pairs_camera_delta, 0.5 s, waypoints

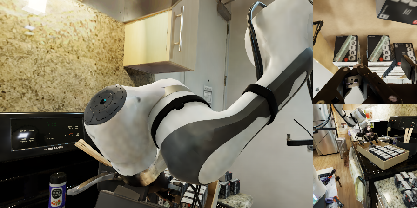R 12 241 487, 24 71 66, -92 -5 39, 56. Camera 325, 5 -100 0

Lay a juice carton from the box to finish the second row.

position x=+5 y=+31 z=+13 rotation rx=-0.3 ry=+0.1 rz=+0.0 grip=-1
